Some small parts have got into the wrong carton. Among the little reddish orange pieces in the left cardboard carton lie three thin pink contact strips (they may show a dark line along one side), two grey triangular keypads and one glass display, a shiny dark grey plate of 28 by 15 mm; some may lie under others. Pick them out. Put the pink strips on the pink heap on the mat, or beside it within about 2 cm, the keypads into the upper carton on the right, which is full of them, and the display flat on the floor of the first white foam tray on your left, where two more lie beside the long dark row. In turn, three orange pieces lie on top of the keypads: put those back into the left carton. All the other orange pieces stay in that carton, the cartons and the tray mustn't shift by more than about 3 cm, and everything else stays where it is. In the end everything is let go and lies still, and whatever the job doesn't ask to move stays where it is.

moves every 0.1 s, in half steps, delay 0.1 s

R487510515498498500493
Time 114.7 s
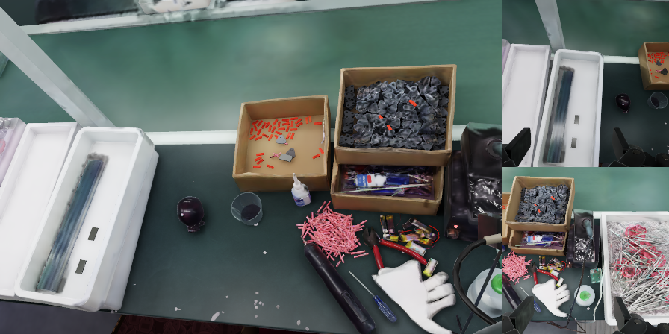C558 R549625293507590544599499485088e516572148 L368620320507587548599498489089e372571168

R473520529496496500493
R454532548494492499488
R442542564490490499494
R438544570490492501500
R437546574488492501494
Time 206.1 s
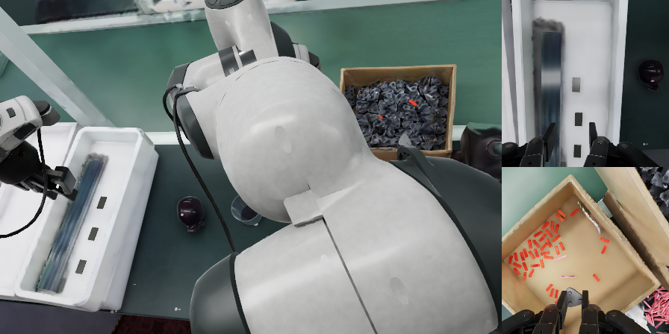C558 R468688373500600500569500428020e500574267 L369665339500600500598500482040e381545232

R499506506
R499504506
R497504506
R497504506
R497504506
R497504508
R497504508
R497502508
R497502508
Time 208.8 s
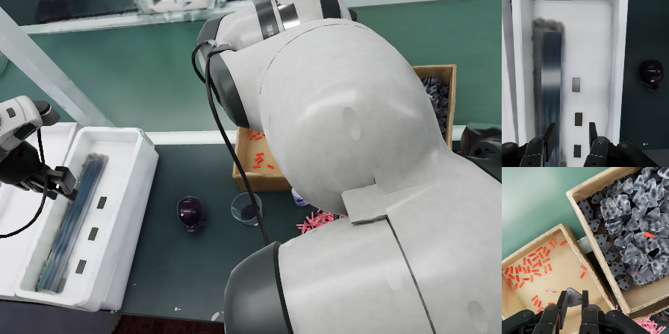C558 R488675377501600502581501441020e508568264 L369665339500600500598500482040e381545232

R577492465496480502490
R581494466498480502490
R581496468498478502490
R589500467498476502490
R571498469500480502490
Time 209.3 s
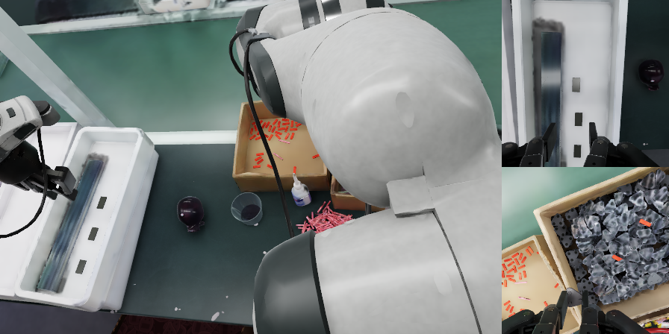C558 R504676375501600500587499450020e513566263 L369665339500600500598500482040e381545232

R576502471500480502490
R578508471500478504490
R584512470500476504490
R580520470500478504490
R568524472500480504490
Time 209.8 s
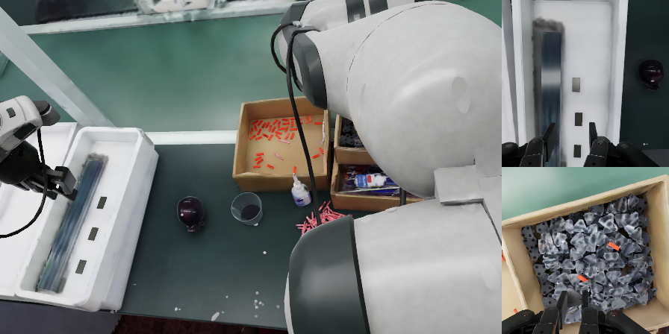C558 R520679375501600500591499459020e518566263 L369665339500600500598500482040e381545232

R552524473500482504490
R532518477500484504490
R518520480500486504490
R510522483500488504490
R507526485500490504490
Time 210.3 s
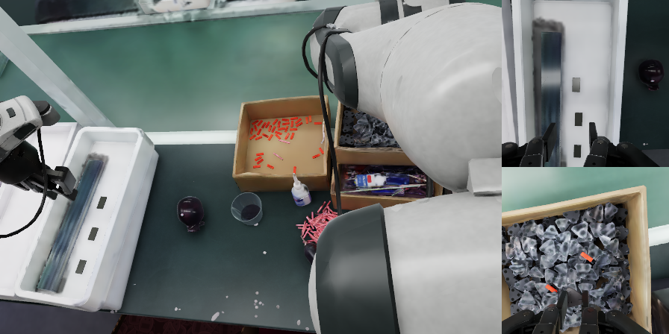C558 R528683373501600501594499466020e521566264 L369665339500600500598500482040e381545232

R507526487498492504490
R507524487498492504490
R505516489500494504490
R503516490500494504490
R501516490500494504490
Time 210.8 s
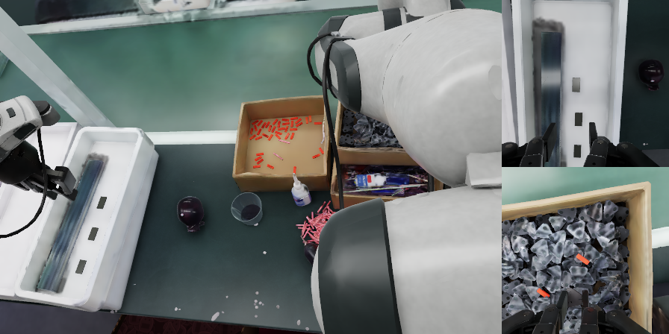C558 R529686373502600500595498468020e521567265 L369665339500600500598500482040e381545232

R501514490500496504490
R499512488500496504490
R499508488500496504490
R499504488500496504490
R499502488500496504490
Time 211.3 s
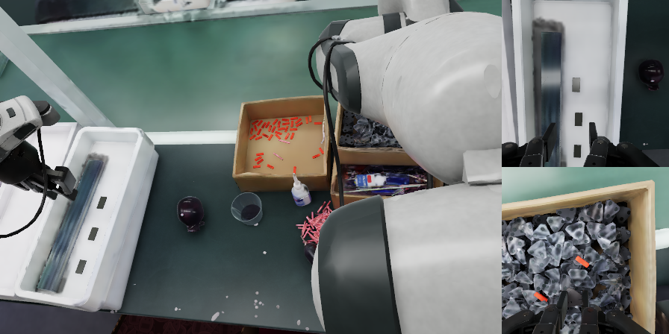C558 R529688373502600500595498468020e521568266 L369665339500600500598500482040e381545232

R499500488500496504514
R499500488500496504509
R497498490500498504509
R495494492
R493492493
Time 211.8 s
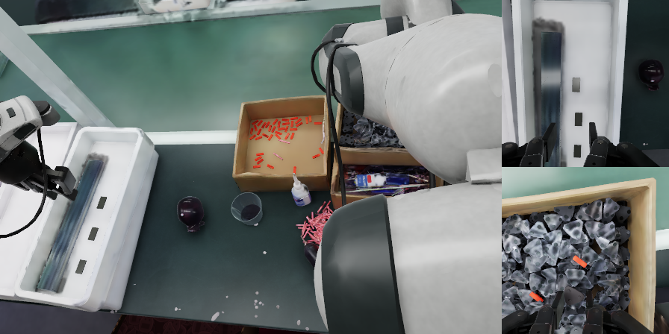C558 R530689372501600500595499470029e521568265 L369665339500600500598500482040e381545232

R493492495
R496494496
R498496498
hold
hold
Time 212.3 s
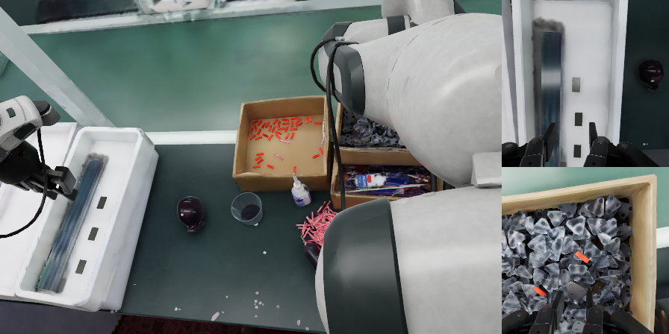C558 R529688371500600500595500469029e522567264 L369665339500600500598500482040e381545232

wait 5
R502490504500502500500
R505478508500506500500
R509472515500522500500
R512468523500536500500
R517474527498546500500
R519480530496550500500
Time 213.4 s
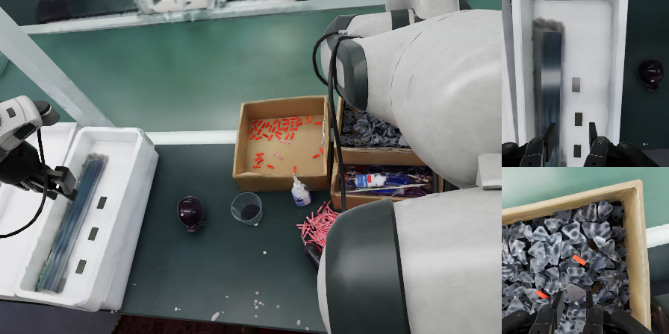C558 R530685373499600502591502458029e522566264 L369665339500600500598500482040e381545232

R521490534496552498500
R522500538496554498500
R518512541494554497500
R516518541494550497500
R511518535494540497500
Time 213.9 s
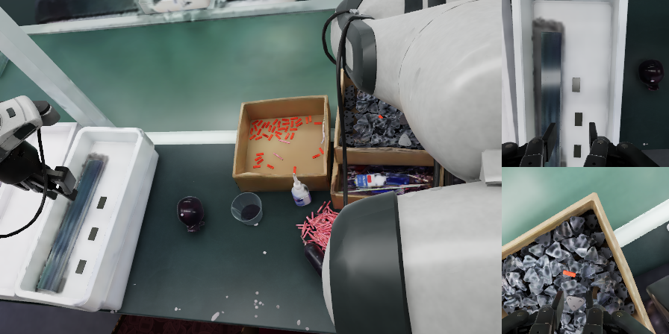C558 R534683377498600502574503433029e523568266 L369665339500600500598500482040e381545232

R507520531496534496500
R504520526496532496500
R502520522496532496500
R502518520496526496500
R502518518496518496500
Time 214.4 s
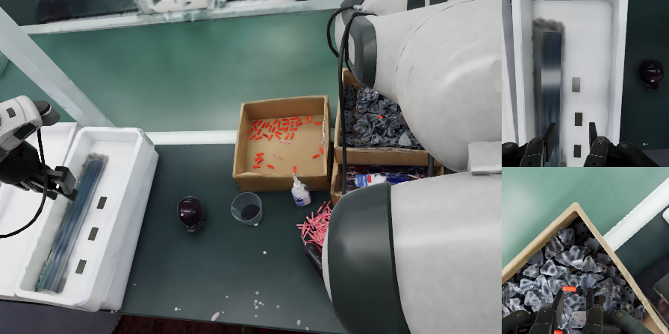C558 R535686380498600502561503421029e522571269 L369665339500600500598500482040e381545232

R501518516495512494500
R499514514495508494500
R499510514497508494500
R499508514497506494500
R501506514498506496500
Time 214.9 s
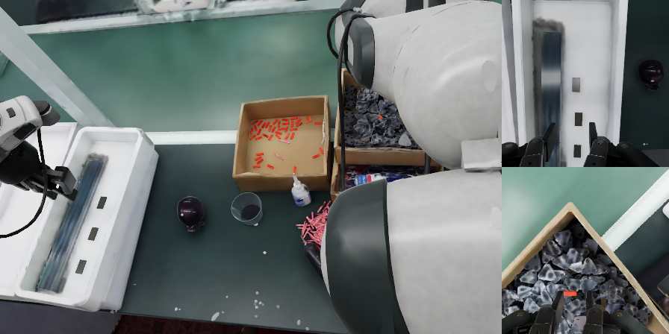C558 R535687380498600501559502419029e522573270 L369665339500600500598500482040e381545232

R501504514498506496500
R501506514498506496500
R499506510498504496500
R499506506
R498502502
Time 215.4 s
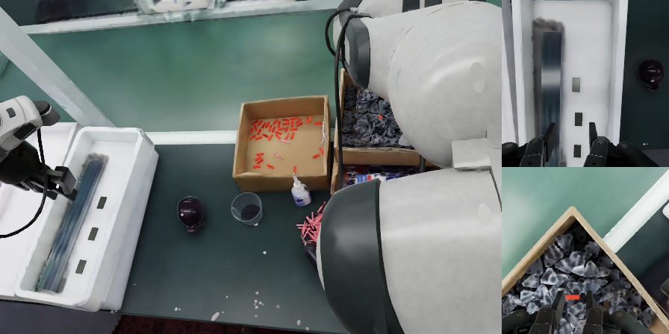C558 R535688382499600501557501418029e521574271 L369665339500600500598500482040e381545232

hold
R504498498
R504496498
R502498498
hold
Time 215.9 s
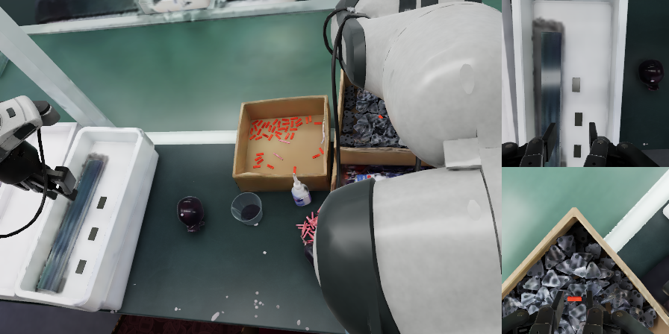C558 R535688382500600501556500417029e521575272 L369665339500600500598500482040e381545232

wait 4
R498502498
R498506500
R498508500
R498510500
R498512500
R498512500
R498512502
R498512502
R498510502
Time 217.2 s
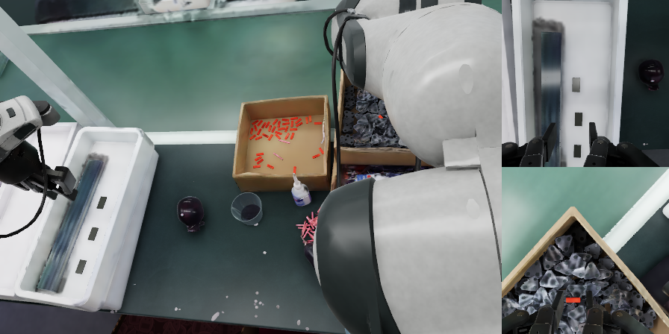C558 R535689382500600500556500417029e521575272 L369665339500600500598500482040e381545232

R498508504
R498506504
R498506504
R498506504
R498506504
R498504504
R500502504
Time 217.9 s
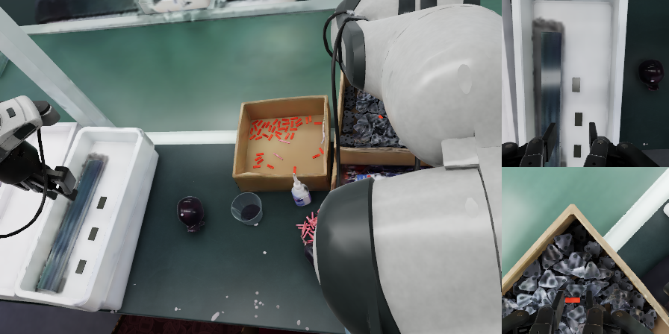C558 R535690382500600500557500418029e521575273 L369665339500600500598500482040e381545232

R500502504
hold
hold
hold
hold
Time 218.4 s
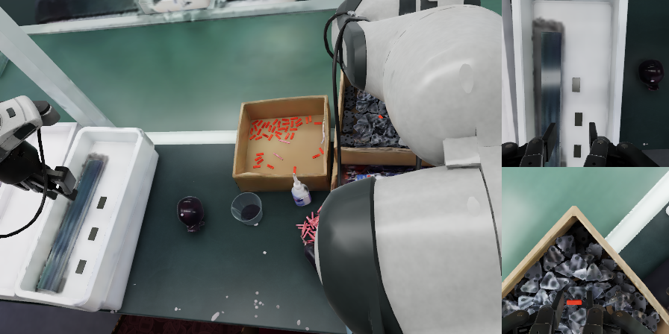C558 R535690382500600501556501417029e521576273 L369665339500600500598500482040e381545232

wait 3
R500500498500500500471
R500500498500500500471
R500500498500500500474
R500500498500500500483
R500500498500500500484
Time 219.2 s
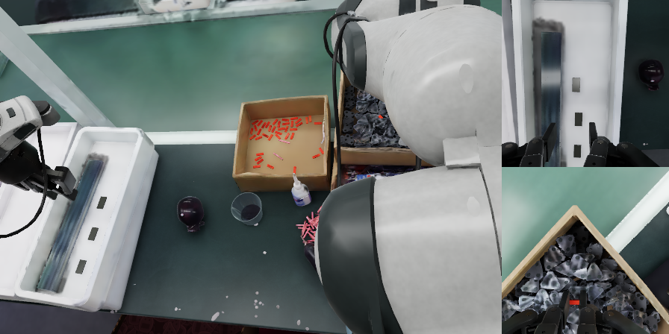C558 R535690382500600501556501417016e521575272 L369665339500600500598500482040e381545232

R500500498500500500484
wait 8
R500492498
R500486498
R500464498
R500444498
R502414498
R501392494
R503412492
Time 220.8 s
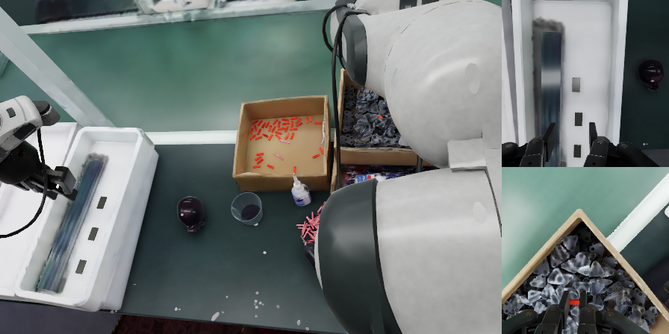C558 R534683383499600502556503417016e521573271 L369665339500600500598500482040e381545232

R505438493
R507470493496500496490
R509490493493500495490
R510496495493500495490
R510496495495500494490
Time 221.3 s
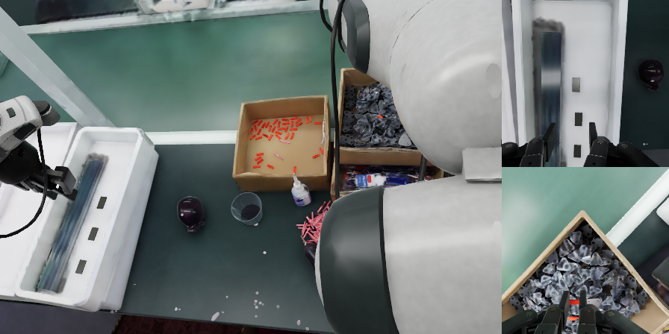C558 R534676382497600502556503417016e521570268 L369665339500600500598500482040e381545232

R510494501495500494490
R510494503
R507496505
R503500506
R501504506
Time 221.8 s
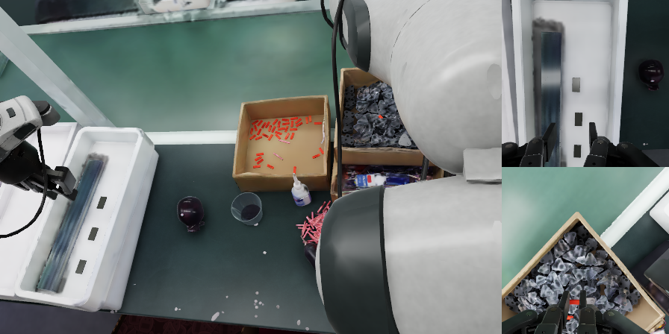C558 R535675382499600500557501418016e521570268 L369665339500600500598500482040e381545232

R498506504
R500504502
hold
hold
hold
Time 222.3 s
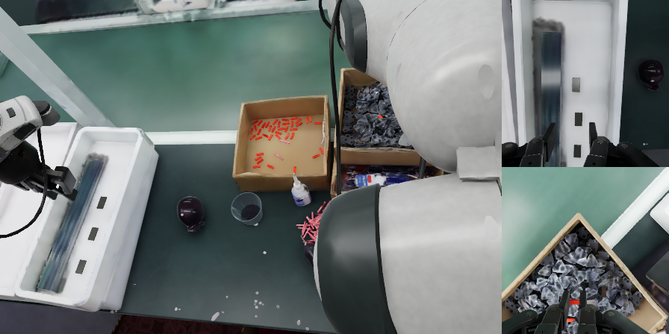C558 R535676382500600500557500418016e520571269 L369665339500600500598500482040e381545232

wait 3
R480496496500486500490
R459496494500472500490
R435494490500458502490
R420490487500448502490
R416488484500442502490
R418484480502440502490
R420484477500440502490
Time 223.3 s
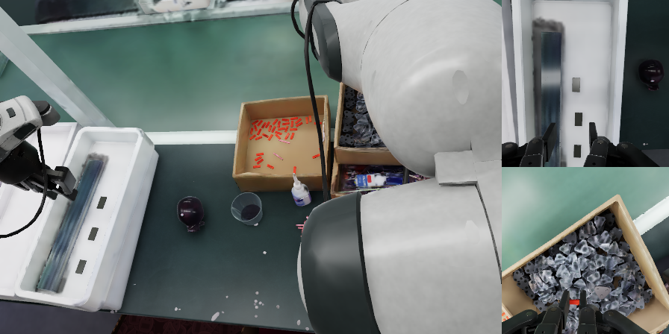C558 R522675383501600500577499436016e518571268 L369665339500600500598500482040e381545232

R419484473500440504490
R421486471500440504490
R421488469500440502490
R421488469500440502490
R421488469500438502490
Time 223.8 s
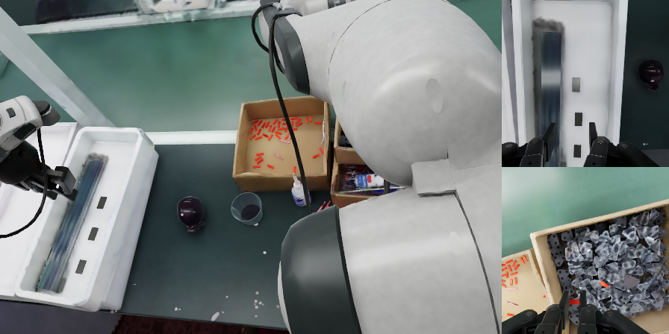C558 R507674382501600500594499466016e515570267 L369665339500600500598500482040e381545232

R421492469500438502490
R423496469500438502490
R423504469500438502490
R423510471500438502490
R427520473500438502490
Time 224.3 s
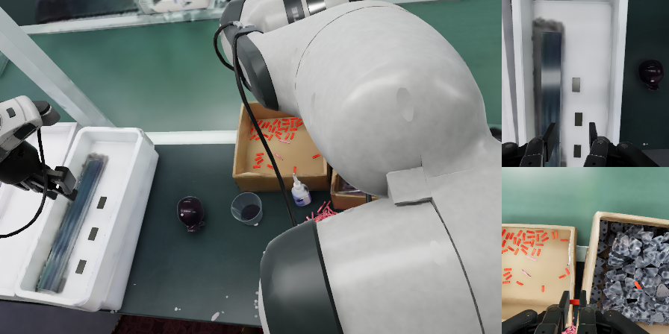C558 R491674379500600500600500502016e512570267 L369665339500600500598500482040e381545232

R429530477500440502490
R436544482502440502490
R441558490502438502490
R449570495504438502490
R456578498504438504490
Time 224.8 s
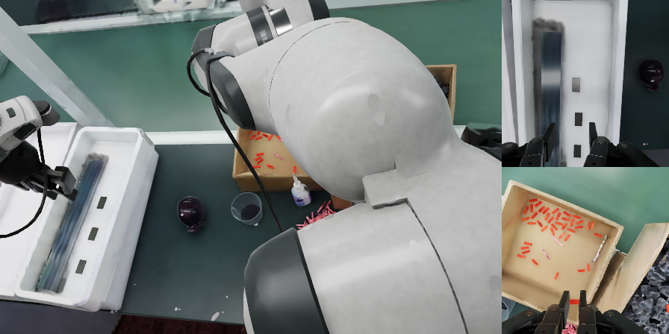C558 R480680375501600498593499536016e509572268 L369665339500600500598500482040e381545232

R464582499504438504490
R470584501504438504490
R478584500504438504490
R482584502503438506490
R488578501503442506490
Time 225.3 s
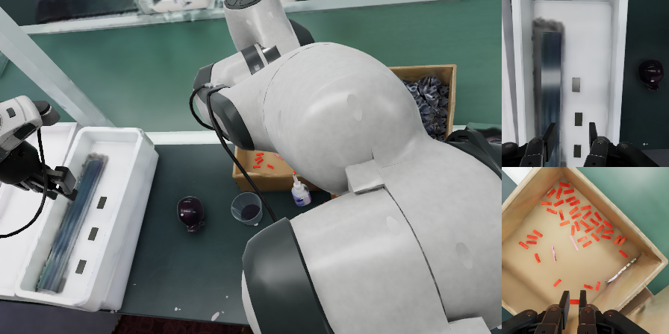C558 R475696375502600499575499567016e508578272 L369665339500600500598500482040e381545232

R492570503503448506490
R492558505505454506490
R491546507505462508490
R488536505505470508490
R486528505503476508490
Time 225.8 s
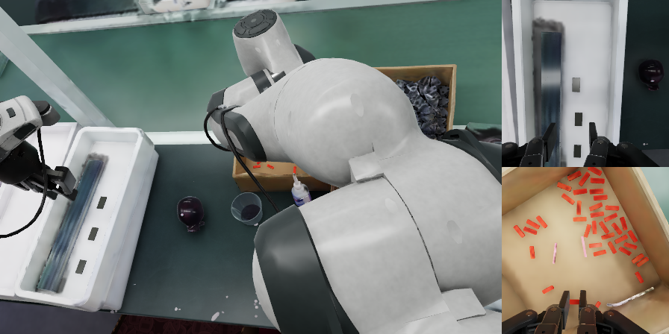C558 R476707374503600499556500583016e508583276 L369665339500600500598500482040e381545232

R488522505503480506490
R487520507505482506490
R487514509505484508490
R487516509505488508490
R487518509505490508490
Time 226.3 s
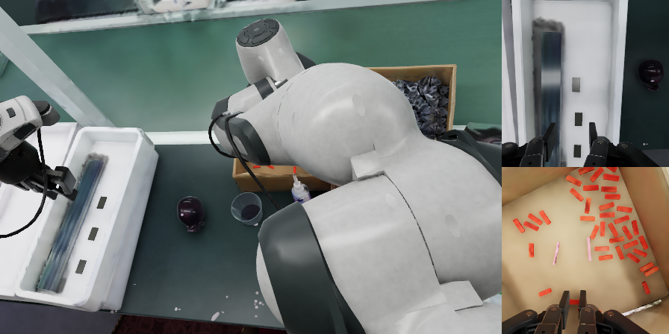C558 R476710374503600498551500586016e509584277 L369665339500600500598500482040e381545232

R487516509505492506490
R487512509505492506490
R487508509505492506490
R487504509505494508490
R485502509505494508490
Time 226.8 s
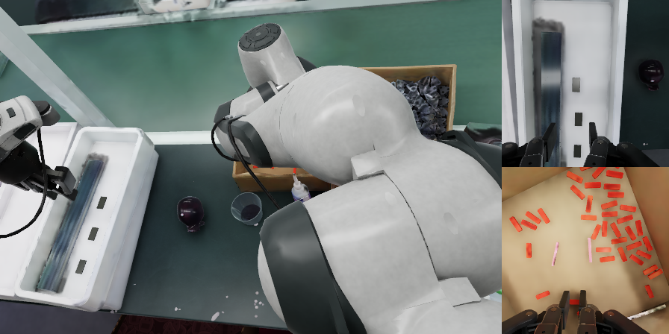C558 R476712374503600499550500587016e509585278 L369665339500600500598500482040e381545232

R487502509505494508514
R488502505503494506512
R494502503500496504512
hold
hold
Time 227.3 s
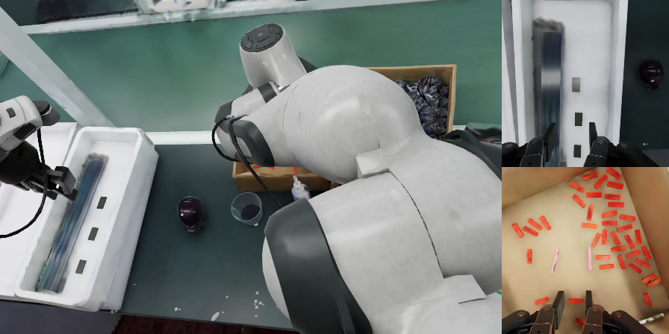C558 R474713375500600500548500588028e510586278 L369665339500600500598500482040e381545232

hold
hold
hold
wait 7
R496486498500502500489
R494474499500504500489
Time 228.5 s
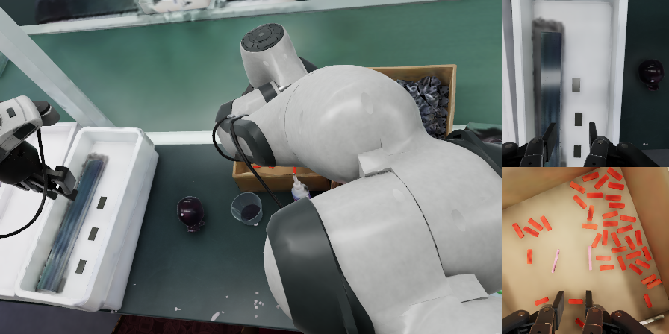C558 R474713375500600500547500588024e510586278 L369665339500600500598500482040e381545232

R474466496500518500492
R459464492500528500500
R457466488498528498500
R456478484496528498500
R464488483496526498500
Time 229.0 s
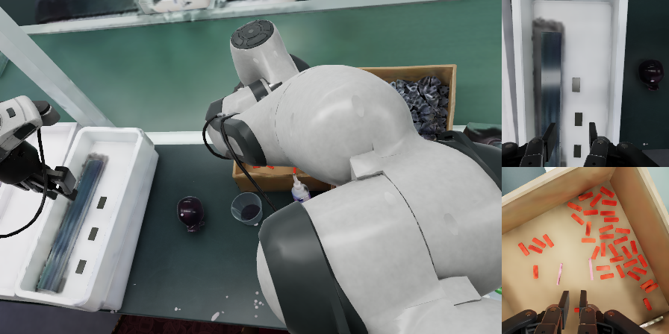C558 R468709376498600502556500583016e508585278 L369665339500600500598500482040e381545232

R473494487498526498500
R483498490498522496500
R489502493498520496500
R493508495498518496500
R494512497498518496500
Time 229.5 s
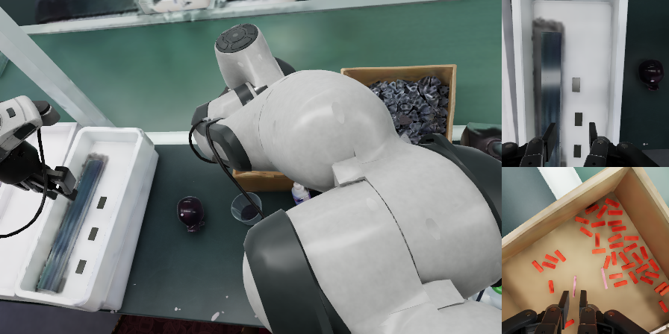C558 R463709375498600501564500576016e505586277 L369665339500600500598500482040e381545232

R494514499498516496500
R496516498498512498500
R496514500498508498500
R498510502498508498500
R498506502500508498500
